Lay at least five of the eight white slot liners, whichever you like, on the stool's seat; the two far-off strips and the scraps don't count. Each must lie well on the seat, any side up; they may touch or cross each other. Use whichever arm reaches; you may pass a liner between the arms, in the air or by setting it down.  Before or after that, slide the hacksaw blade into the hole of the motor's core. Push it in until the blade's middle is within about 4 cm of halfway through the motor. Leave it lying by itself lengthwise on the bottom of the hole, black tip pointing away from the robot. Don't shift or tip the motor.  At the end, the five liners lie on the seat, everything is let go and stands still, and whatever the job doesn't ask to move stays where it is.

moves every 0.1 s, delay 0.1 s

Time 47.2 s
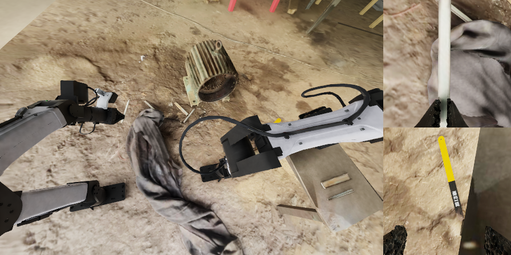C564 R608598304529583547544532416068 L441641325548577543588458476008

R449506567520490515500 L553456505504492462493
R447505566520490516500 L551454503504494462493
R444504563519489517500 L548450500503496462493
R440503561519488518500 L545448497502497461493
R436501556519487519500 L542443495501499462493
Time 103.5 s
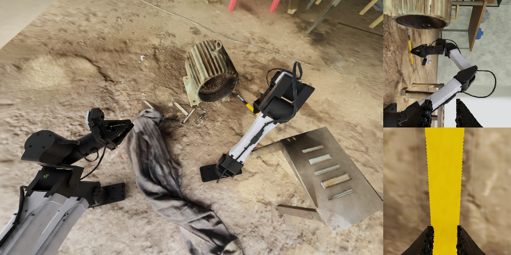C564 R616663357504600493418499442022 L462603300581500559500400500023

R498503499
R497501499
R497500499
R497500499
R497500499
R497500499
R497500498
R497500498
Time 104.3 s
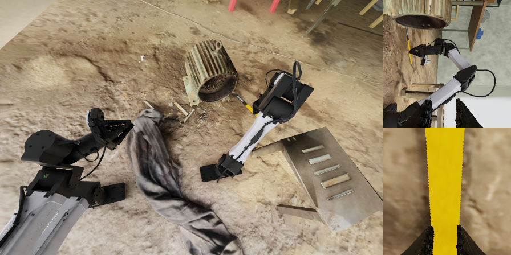C564 R616664357505600493418500443022 L462603300581500559500400500023

R498500498
R499499498
R500498498
R500499498
R500499498
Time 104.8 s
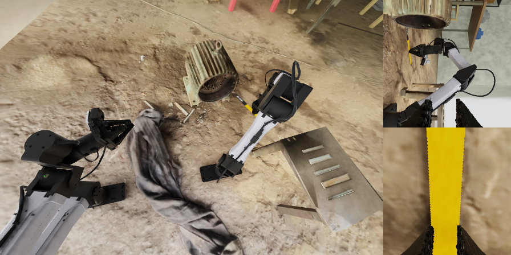C564 R616664357504600492418499443022 L462603300581500559500400500023

R500499498
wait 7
R500499499500500500525
R500499499500500500525
R500499499500500500521
R500500503
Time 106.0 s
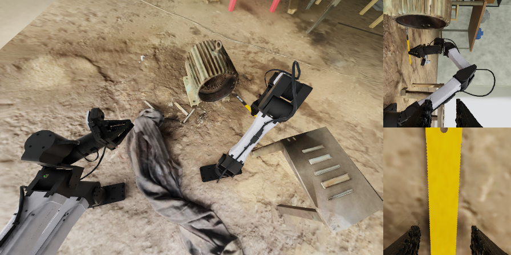C564 R616664356505599489418498443045 L462603300581500559500400500023

R500500504
R500500504
R498495502501500502500
R497490499500499502500
R497481500501495503500
R498474500501491503500
R502468503504483502500
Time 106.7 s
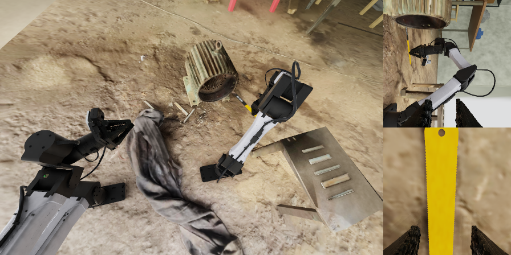C564 R616661356504599488419496441045 L462603300581500559500400500023

R505466504506476502500
R506468504507470501500
R508467505509466501500
R510467505511465500500
R511468505512464500500
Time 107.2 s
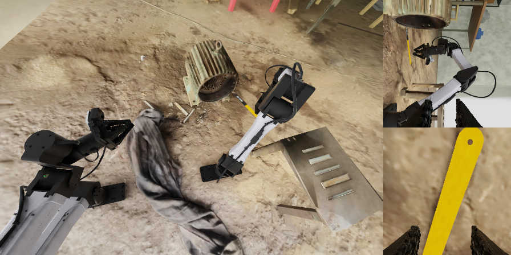C564 R617656356504600491443495418045 L462603300581500559500400500023

R510471505512464500500
R509474506511463500500
R509477506511463499500
R509479507512463499500
R509478507513463498500
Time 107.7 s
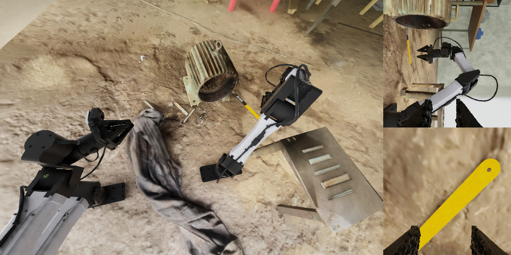C564 R620652354502600498481498402045 L462603300581500559500400500023

R509478507514463498500
R509479507514463497500
R509480508514463497500
R509481508514463496500
R509481508515463496500
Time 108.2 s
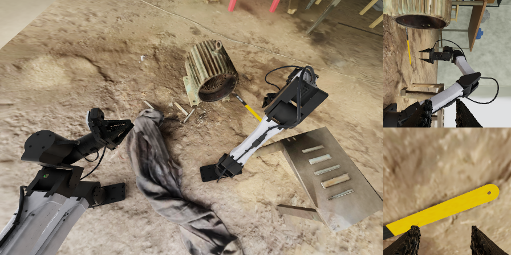C564 R623650352499600504522504403045 L462603300581500559500400500023

R509481507515463495500
R509481507515463495500
R508481507516463495500
R507481508516463494500
R507482507517463494500
